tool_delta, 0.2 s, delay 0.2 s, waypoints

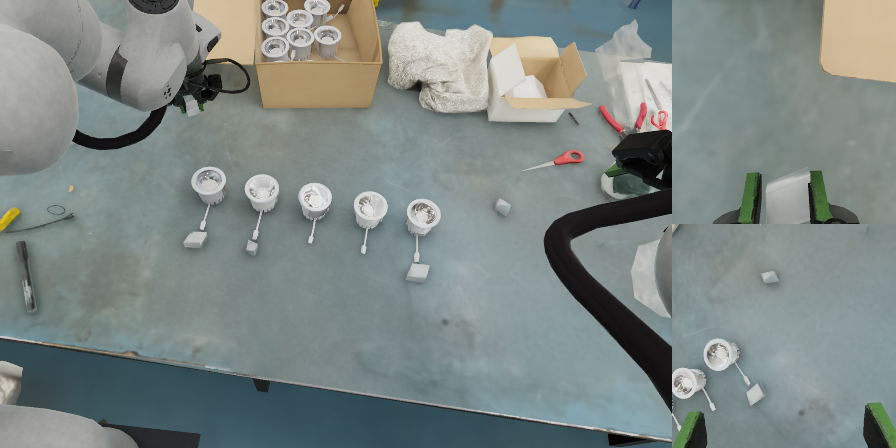R 392 456 306, 6 88 47, 73 28 -63, 86. L -243 762 698, -7 95 30, 98 1 22, 25. Camera 848, 6 87 49, 100 -7 0

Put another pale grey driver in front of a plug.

R500500500500500501500 L496499494500500499475
